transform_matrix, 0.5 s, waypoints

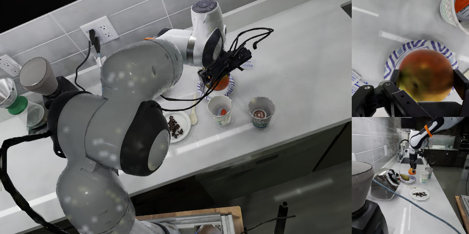R 543 -280 110, 0 0 -100, -49 87 0, 75. Camera -46 -298 925, 48 20 -85, -5 -97 -26
matrix: -0.874 -0.486 0.001 0.543 -0.486 0.874 -0.003 -0.280 0.000 -0.003 -1.000 0.110; gripper: 0.075

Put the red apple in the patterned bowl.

matrix: -0.872 -0.489 -0.002 0.541 -0.489 0.872 -0.001 -0.277 0.002 0.000 -1.000 0.073; gripper: 0.055
